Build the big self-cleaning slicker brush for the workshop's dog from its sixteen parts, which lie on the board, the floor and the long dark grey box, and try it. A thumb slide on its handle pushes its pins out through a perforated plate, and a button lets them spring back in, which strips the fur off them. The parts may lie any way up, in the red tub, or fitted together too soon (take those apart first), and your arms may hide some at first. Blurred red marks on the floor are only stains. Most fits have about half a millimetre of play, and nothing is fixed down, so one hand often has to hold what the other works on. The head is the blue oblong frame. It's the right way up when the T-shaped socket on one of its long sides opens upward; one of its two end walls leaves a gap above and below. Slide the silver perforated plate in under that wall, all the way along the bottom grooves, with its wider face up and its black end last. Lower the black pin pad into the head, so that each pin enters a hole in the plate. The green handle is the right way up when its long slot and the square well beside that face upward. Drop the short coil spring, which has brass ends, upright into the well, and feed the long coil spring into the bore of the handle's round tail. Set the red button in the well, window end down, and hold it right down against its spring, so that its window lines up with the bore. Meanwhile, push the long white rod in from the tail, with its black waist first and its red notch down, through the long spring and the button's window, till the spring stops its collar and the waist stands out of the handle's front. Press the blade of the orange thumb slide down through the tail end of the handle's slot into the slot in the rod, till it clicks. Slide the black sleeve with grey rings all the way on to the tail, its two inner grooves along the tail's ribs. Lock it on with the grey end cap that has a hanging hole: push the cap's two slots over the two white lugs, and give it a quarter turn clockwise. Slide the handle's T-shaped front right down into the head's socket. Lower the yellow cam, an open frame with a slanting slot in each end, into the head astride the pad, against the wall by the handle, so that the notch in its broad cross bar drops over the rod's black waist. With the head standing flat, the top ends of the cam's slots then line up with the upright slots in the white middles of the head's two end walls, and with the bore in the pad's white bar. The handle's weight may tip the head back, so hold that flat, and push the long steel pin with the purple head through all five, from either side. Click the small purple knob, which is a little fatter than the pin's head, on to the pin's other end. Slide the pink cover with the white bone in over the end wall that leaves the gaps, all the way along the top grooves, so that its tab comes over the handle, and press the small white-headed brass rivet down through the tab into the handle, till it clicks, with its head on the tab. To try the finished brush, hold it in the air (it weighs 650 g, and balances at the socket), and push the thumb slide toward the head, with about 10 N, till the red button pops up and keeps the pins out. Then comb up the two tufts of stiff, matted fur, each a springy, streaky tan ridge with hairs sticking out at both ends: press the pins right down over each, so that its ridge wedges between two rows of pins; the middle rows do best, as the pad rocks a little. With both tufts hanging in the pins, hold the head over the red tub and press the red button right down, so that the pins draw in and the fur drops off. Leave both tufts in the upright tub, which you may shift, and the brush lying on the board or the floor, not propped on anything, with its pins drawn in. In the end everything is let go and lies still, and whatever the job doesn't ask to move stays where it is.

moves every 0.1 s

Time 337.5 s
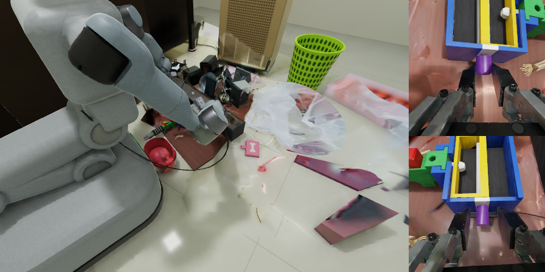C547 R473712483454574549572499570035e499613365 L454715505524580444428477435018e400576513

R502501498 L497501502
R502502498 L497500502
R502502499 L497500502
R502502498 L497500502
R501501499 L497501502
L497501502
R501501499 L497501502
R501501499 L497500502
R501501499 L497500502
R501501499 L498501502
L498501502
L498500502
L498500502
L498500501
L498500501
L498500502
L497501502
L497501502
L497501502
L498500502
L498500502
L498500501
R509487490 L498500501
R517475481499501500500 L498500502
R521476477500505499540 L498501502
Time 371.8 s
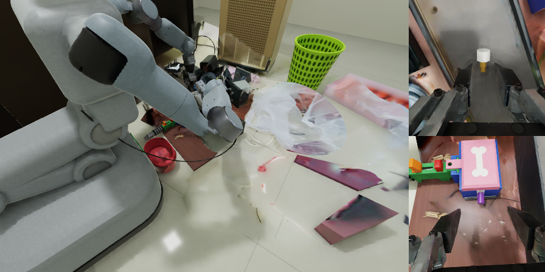C547 R481689475463583542572497569061e508605352 L479701536506597478405499468021e421567507

L501500500500500500474
L499500500500500500485
L500500500500500500494
L499500500500500500494
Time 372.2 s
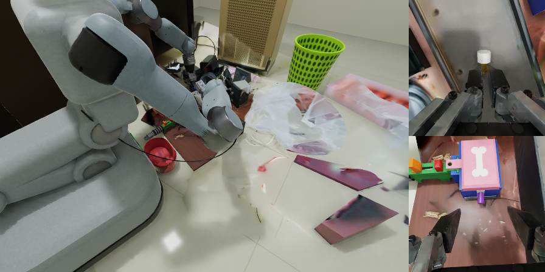C547 R481689475463583542572497569061e508605352 L480701536506597477405499468007e421567507

L499500501501500500494
hold
L498500501
L498500502
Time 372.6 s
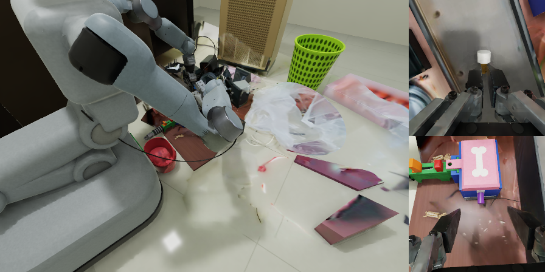C547 R481689475463583542572497569061e508605352 L480701535507597478405499468007e421566507

L498500503
L498500502
L498500501
hold
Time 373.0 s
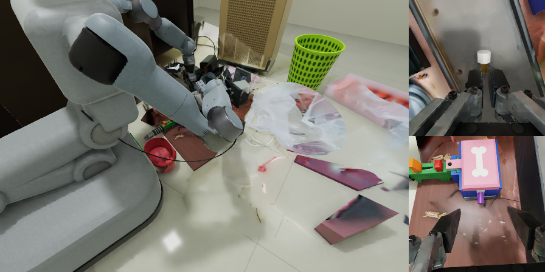C547 R481689475463583542572497569061e508606352 L479701536506597478405499468007e421566507

hold
hold
R504498496504503506500 L500490501
R508496493509505513500 L500481501
R516502486508507513500 L503474490496499499494
